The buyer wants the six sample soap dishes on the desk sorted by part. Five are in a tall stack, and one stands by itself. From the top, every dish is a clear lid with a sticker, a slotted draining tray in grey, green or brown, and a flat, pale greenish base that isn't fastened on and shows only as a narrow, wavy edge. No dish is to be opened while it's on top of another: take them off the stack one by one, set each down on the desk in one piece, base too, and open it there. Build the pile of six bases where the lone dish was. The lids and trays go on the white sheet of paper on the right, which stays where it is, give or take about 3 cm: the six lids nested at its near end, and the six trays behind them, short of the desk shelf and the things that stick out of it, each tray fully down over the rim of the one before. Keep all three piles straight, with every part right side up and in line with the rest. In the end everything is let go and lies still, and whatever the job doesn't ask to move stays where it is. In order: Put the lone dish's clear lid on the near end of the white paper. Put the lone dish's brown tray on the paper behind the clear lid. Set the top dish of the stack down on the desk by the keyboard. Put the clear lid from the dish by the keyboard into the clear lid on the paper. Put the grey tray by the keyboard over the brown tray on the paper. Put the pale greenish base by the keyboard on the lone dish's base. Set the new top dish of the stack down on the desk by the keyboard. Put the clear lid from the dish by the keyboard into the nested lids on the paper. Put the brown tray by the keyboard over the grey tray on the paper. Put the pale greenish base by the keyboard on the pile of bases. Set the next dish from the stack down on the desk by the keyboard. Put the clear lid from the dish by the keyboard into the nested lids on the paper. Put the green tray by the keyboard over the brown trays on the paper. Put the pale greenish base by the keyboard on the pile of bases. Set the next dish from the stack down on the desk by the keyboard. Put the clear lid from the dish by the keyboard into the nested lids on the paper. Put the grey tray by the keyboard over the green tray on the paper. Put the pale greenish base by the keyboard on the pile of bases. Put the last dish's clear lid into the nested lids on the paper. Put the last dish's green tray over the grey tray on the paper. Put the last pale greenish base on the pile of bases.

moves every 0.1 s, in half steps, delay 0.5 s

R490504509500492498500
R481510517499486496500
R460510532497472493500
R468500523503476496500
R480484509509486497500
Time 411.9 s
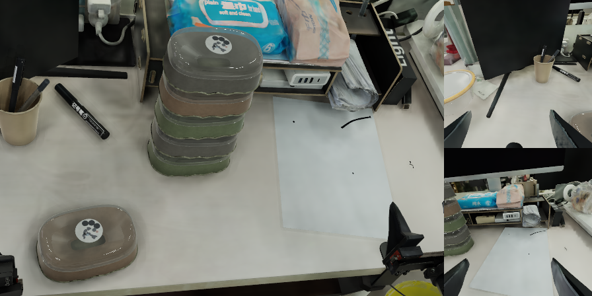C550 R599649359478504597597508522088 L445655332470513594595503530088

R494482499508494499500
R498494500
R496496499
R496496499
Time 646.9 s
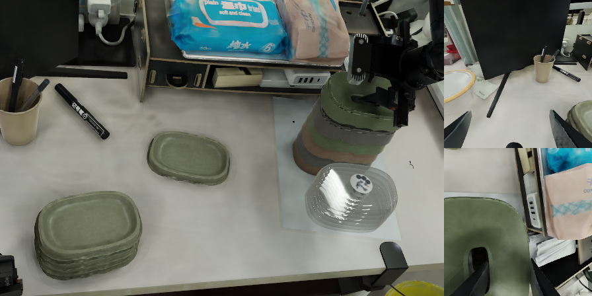C550 R588650415468585542503457590041 L445655332470513594595503530088

R500510502
R500510502
R500510502
R500510502
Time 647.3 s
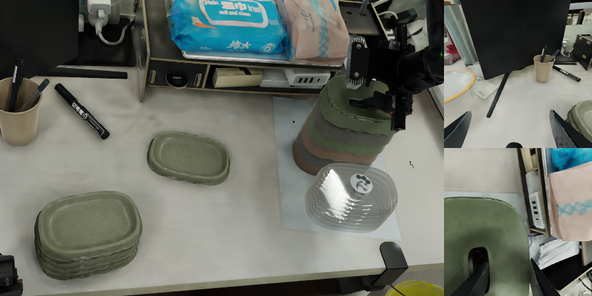C550 R588652415468585541503457590041 L445655332470513594595503530088

R500508502
hold
hold
hold
hold
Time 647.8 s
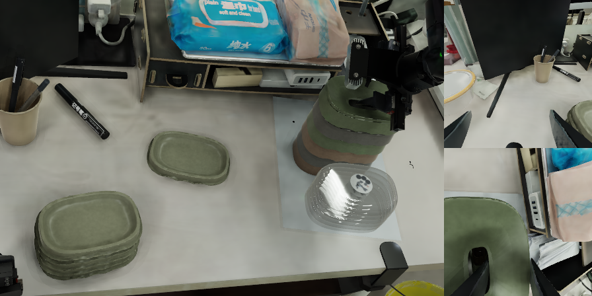C550 R588652416468585541503457590041 L445655332470513594595503530088

R500500498500500500514
R500500500500500500510
R500500500500500500506
hold
hold
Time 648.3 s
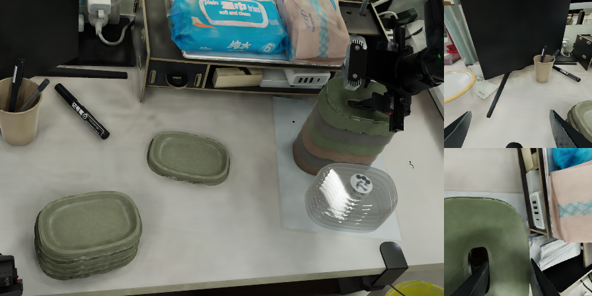C550 R588653416468585541503457590041 L445655332470513594595503530088

hold
R501478494
R500458490
R500438488
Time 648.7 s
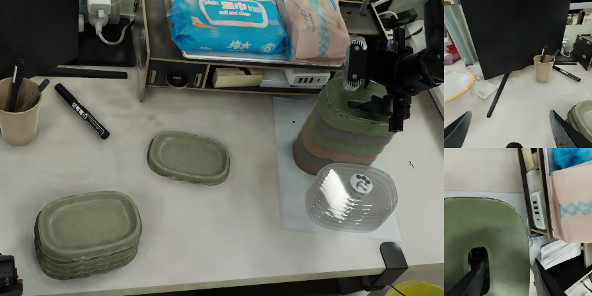C550 R588653416468585541503457590050 L445655332470513594595503530088

R498430486
R473450479493500505505
R448474471486502508505
R428496467480502511511
R422508468478502512509
R426510469478502512505
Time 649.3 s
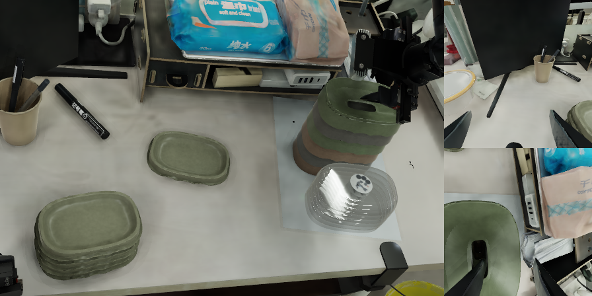C550 R588644415468585542503457590050 L445655332470513594595503530088

R451506477485502507500
R451504479486504508509
R441504476484504509509
R431506474482504511505
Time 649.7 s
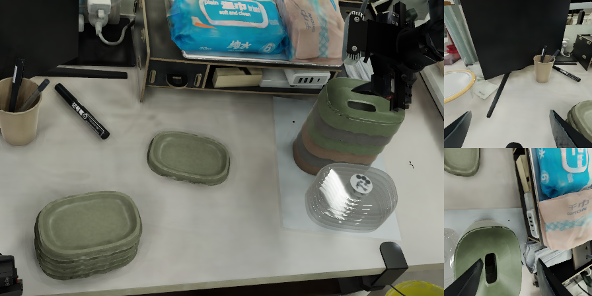C550 R577640411464586535505465593061 L445655332470513594595503530088

R445504476485502507500
R449504479485502507509
R441506476482502509509
R430508472480502511505
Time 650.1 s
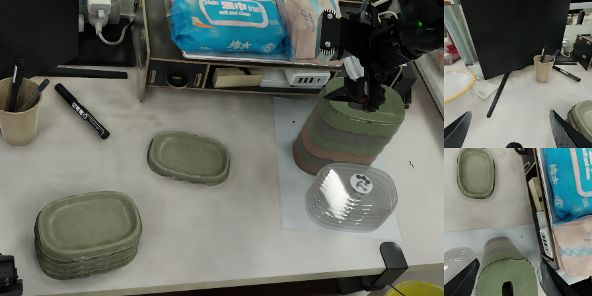C550 R568641407460587528507472596067 L445655332470513594595503530088

R448506475485502507500
R453518480486502508507
R447530479485502507507
R437542479484504509500
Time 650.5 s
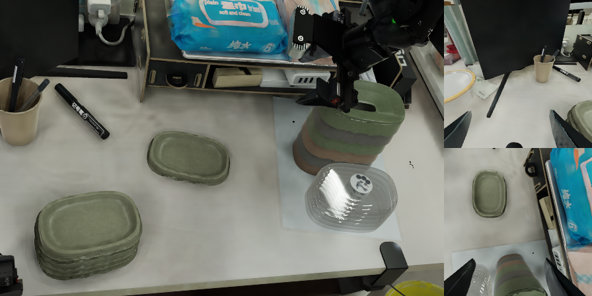C550 R556641404455587521508481598076 L445655332470513594595503530088

R446556481486502508500
R463564492491502507500
R474572498495502505500
R486548502
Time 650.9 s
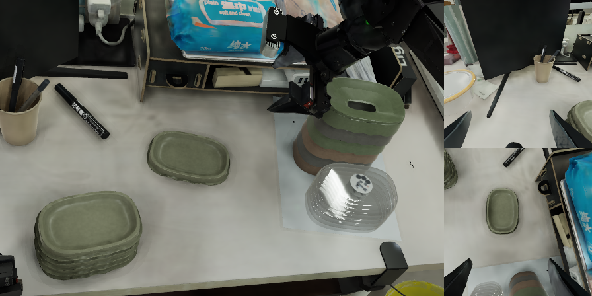C550 R545644400450586513510491599084 L445655332470513594595503530088

R493546505
R493558503
R496570501
R495548503
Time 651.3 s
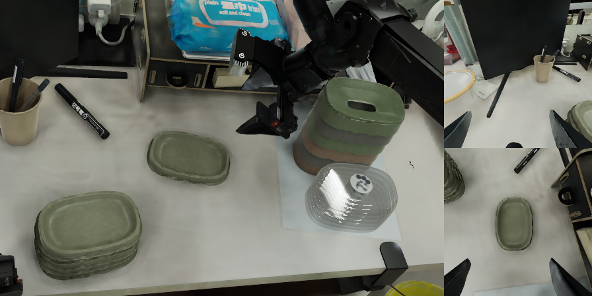C550 R537657396448585506510499599085 L445655332470513594595503530088

R495540503
R495538503
R496540501
R498534500
